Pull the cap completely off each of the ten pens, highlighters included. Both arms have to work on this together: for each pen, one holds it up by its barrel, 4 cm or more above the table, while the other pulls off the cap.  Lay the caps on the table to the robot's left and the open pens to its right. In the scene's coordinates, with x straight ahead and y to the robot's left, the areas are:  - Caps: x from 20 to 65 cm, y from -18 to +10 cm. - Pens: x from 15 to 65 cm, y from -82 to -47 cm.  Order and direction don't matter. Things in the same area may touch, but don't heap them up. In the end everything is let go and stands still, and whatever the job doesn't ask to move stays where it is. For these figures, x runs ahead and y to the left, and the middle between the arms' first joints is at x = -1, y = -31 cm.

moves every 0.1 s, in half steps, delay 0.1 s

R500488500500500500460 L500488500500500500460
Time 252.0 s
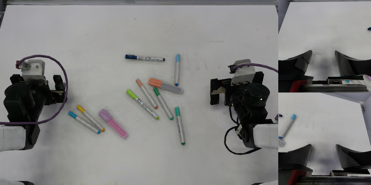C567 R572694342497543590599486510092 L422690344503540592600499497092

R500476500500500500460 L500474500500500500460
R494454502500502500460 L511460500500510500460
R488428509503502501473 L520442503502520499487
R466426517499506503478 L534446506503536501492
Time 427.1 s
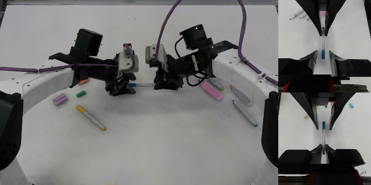C567 R509679335420561500500501600011 L495679336587549499500498400046

hold
hold
L499500498500500500460
L499498498500500500460
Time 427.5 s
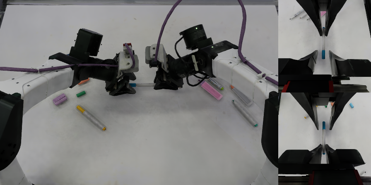C567 R509679335420561500500501600011 L495679336587549500501498400046

L499498498500500500465
R500504496 L498498501501500502489
R500504496 L498498501501500502489
R500504496 L498498501501500502490
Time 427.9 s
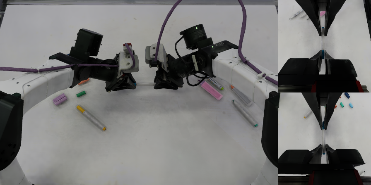C567 R509679335420561500500500600011 L495679336587550499501498400011

R514508497495502498490 L485504499499500503490
R526512496492504495490 L472508500496498506490
R552520497486508490490 L448516498491496510490
R578530496480512486490 L428526495486492514490
R602532498478514483490 L402530495482490515490
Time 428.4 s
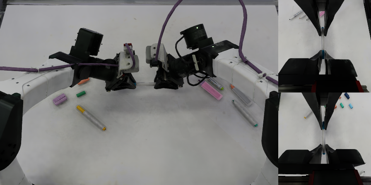C567 R509678335420560500500500600011 L495678336587550499499499400011

R625540495477514479490 L375538497479486519490
R643544493479520478490 L353538501477482519490
R616532484487518488491 L379520492485488512490
R584530468494524496491 L409512492493490505490
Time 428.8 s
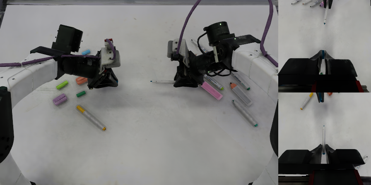C567 R525680337423564503509507599011 L481681339584554503507494400011

R572532453497534499491 L418506504498486501490
R570524458504544500491 L417504517499478498490
R571516479511554502491 L412508523499474496490
R570518493516558502491 L417512523500472496490
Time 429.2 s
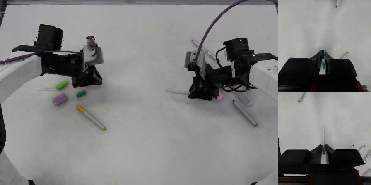C567 R538685329425565512524510596011 L466683343582557510517493402011

R570524493514560503491 L421510528502472495490
R571524494514560503491 L422510530502470495490
R571522496513560501491 L421508534502468495490
R572526498513556501491 L419510535502468495490
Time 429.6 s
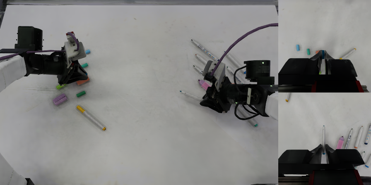C567 R548688325430563535549506587011 L454684349580555523531495405011

R570532497513552501490 L419514535500468496490
R559548499509538501490 L419518535500468496490
R547558499506526500490 L419524535499468496490
R530550506506514498490 L418530533499468496490
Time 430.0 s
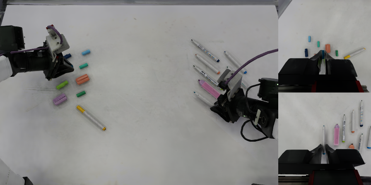C567 R557692322440560552567503574011 L442683356576553538545499411011

R517548506504510499490 L417536534496466495490
R510532503504506499490 L417536536496466495490
R507522502504506499490 L417534536496466495490
R506516500 L441528525497476497490
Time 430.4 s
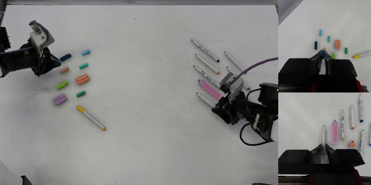C567 R560697323441559555569501572011 L429685362569552550559500419011

R507516497 L447528524499480496490
R506518493496506500490 L452528525501482497490
R505520490496506500490 L452530527501484497490
R505518490494504500490 L457534523499486498490
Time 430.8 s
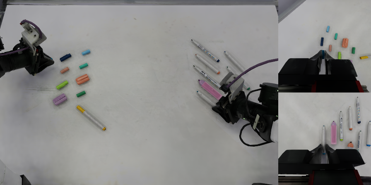C567 R560697324442558557570499572011 L422688365564552556566499425011

R504512494 L468534517499490498490
R504504500 L477532513
L481532507
L481530507
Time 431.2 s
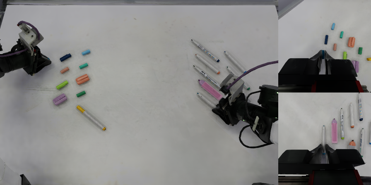C567 R560699323442559557571500571011 L419692368562552559569499428011

L481524505
R501504497 L484524504
R501504497 L486526503
L488524502
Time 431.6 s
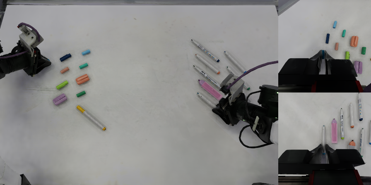C567 R560699323442558557571500571011 L418694368562552559570499428011

L489522500
L489518500
L491514499
L490516497
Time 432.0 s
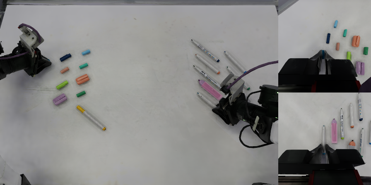C567 R560699323442558557571501571011 L418695369561552559570499428011

R501502497 L490516497
R500502496 L492514497
R500502496 L496510495
R500502496 L501502497
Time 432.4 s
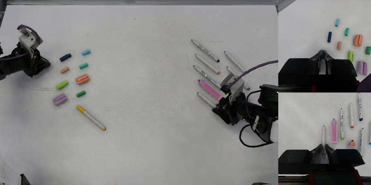C567 R560699324442558557571501571011 L416697369561552560571499429011

R499502496 L503500497
R499502496 L505500496
R499502496 L505500496
R499502496 L505500496
R499502496 L505502496
L505500496
L503500497
L503502497
L503500497
R499500498500500500516 L503500497499502498522
R499500498500500500516 L503500497499502498522
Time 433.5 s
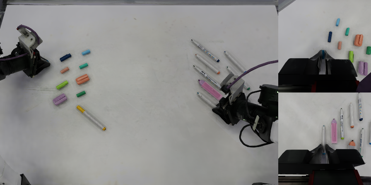C567 R560699323442559557571501571011 L416697369561552560571499429011

R499500498500500500515 L503500497499502498520
hold
R503502501
R503502501
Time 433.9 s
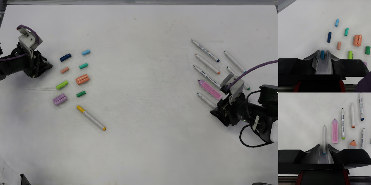C567 R560698323441558556570502571025 L417697369562551560570498429032

R503502501
R503488501
R503474501 L499500498
R503446501 L499490498
R500418504 L498478501
R486400514508496503500 L498456501
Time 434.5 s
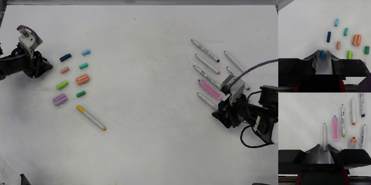C567 R561699321444562555572503570026 L417697368562551559570497429032

R472392521514496503500 L498432505
R443418513511494506500 L495404504506500504500
R419442505509494507500 L492378507510502505500
R404456507509494507500 L492374490513506506500
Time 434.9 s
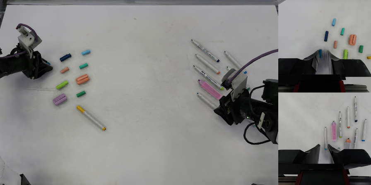C567 R558688320446564555572501570026 L418694366563553557570493429032

R401462510510498509500 L492384469512512504500
R402464514512500510500 L496410444509516501500
R403466516515502511500 L499428430506520500500
R402464518517502511500 L502452420506522500500
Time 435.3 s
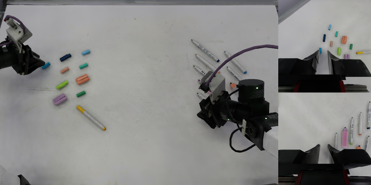C567 R544688317445567550569502573026 L416681362565552556567496426032

R399464521518502513500 L506472410506522500500
R397464522518502513500 L509486400506520500500
R395466523516504515500 L512494397504520500500
R392460526517504517500 L510488415506516500500
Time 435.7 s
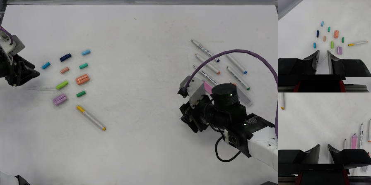C567 R532690314446569548567501574026 L415679349569551551561495421032

R385450531518504519500 L509482433509514501500
R381442535520502520500 L510482458509510501500
R373436538522502524500 L510484475506508500500
R372438534520502524500 L508484488504506500500
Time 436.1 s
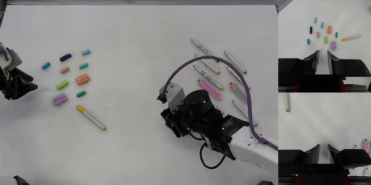C567 R519692311447571547567500575026 L415679340572551548557496418032

R372440530518502525500 L506484493504504500500
R370440528518500525500 L505482496
R369440527516500526500 L506482498
R366442523516500526500 L504482499
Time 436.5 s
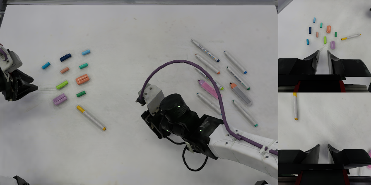C567 R508692311448570548566498575026 L416679339572551547556497417032

R364442520514500525500 L504486499
R363444518512500525500 L502492499
R365444515512500525500
R369448511509500524500
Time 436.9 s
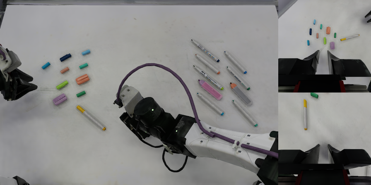C567 R491692310447569549565496576026 L416676339573550548555499417032

R376454507509500522500
R400456506507500523500
R410460506506500521500
R421460507506500521500
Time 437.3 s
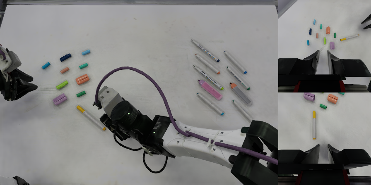C567 R479692310446568550565496576026 L416676338573550548555499417032

R417458508506498521500
R420458505504498522500
R427458504504498522500
R433458504504498522500
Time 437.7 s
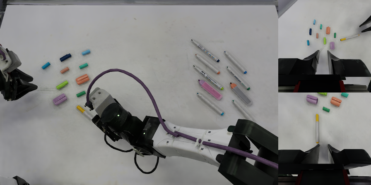C567 R473692310446567551565495576026 L416676338573550548555499417032

R435458503504496522500
R435458503503496520500
R435458503504496522500
R435456503504496522500
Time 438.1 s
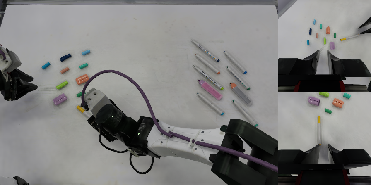C567 R470693310446567551565495576026 L416676338573550548555499417032

R443458502504498522500
R446456505504498522500
R451454506504498522500
R452454508504496522500
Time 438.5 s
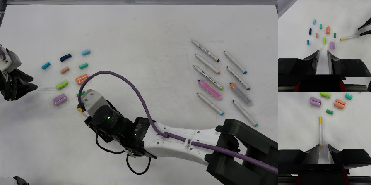C567 R469694309446568551565495576026 L416676338573550548555499417032

R453454505504496522500
R453454505504496522500
R455458506505496519500
R465466503504496516500
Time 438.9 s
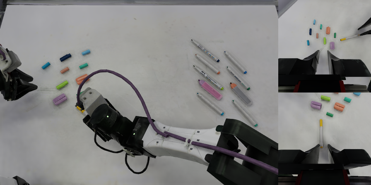C567 R467691310445566551566496575026 L416676338573550548555499417032

R475478501502496512500
R487490499500498506500
R495498498
hold
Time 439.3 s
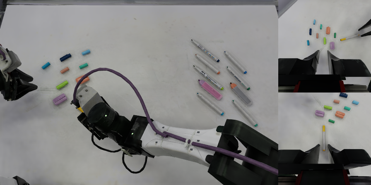C567 R463688310440561552565499576026 L416676338573550548555499417032

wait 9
R501510502
R498520505500498500500
R494534507
R492538507
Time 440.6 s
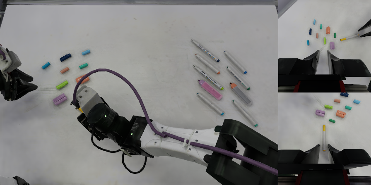C567 R463689310440562551565500576026 L416676338573550548555499417032

R493534509
R497526508
R498520507
R502520506
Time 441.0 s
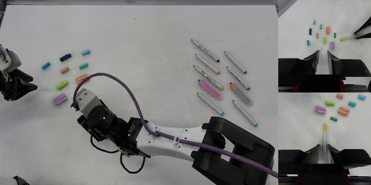C567 R461695311440562551565500576026 L416677338573550548555499417032

R506524504
R509524501
R511528500
R515530499
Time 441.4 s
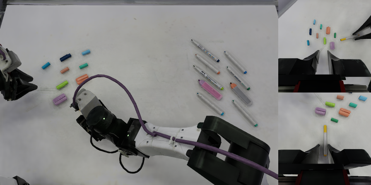C567 R460696311439560551565501576026 L416677338573550548555499417032

R516530498
R518528497
R516522498
R516518498
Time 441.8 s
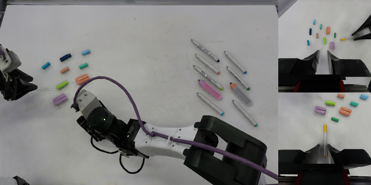C567 R460697311439560551565501576026 L416677338573550548555499417032

R516518498
R515516499
R508510499
R507508497
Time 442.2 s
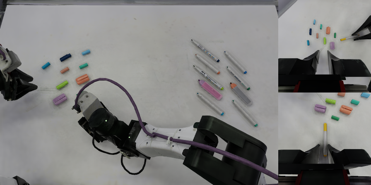C567 R460699311438560551564501577026 L416677338573550548555499417032

R507508497
R507508497
R507508497
R507508497
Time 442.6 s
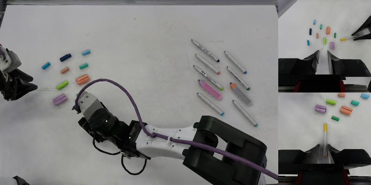C567 R460699311438559551564500577026 L416677338573550548555499417032

R507508497
R507508497
R507508497
R508508499
R507506497
R507508497499500496474 L500500500500500500510
R506506500499500496475 L500500500500500500510
R505506496497500497483 L500500500500500500507
R505506496497498497490
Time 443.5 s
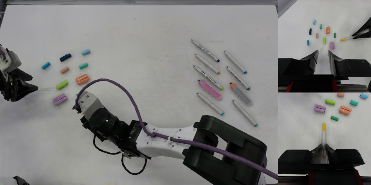C567 R461699311438559552564499577011 L416677338573550548555499417042

R504506494497498497491
R504506494497498497490
R505492496 L515500501500504500500
R505476496 L528500500500506500500
R503446497 L555500498500512500500
R499418498 L575500495500518500500
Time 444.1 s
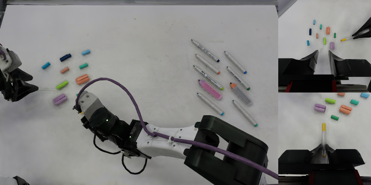C567 R462698311439561550563500577011 L417677339573550547555498416042

R496396506 L590500494500520500500
R489374515505500509490 L593498490500520500500
R498374533510490515490 L591496491503518501500
R508376550512482521490 L589492492505518502500
